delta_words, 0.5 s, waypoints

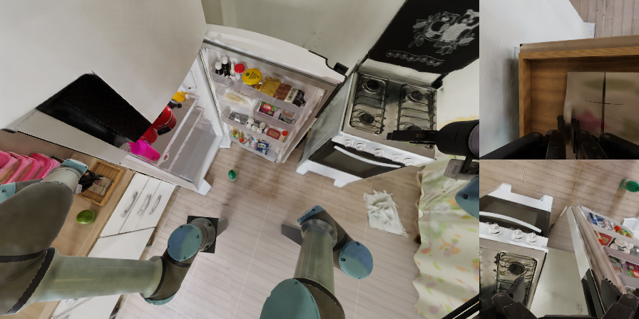R 475 440 211, 4 89 46, -99 -2 11, 87. L -817 809 179, 14 91 39, -32 41 -85, 9. Camera 850, -4 95 32, 100 4 0

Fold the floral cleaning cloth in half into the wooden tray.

L right 1 down 5 away 2 tipaway 0 close 7
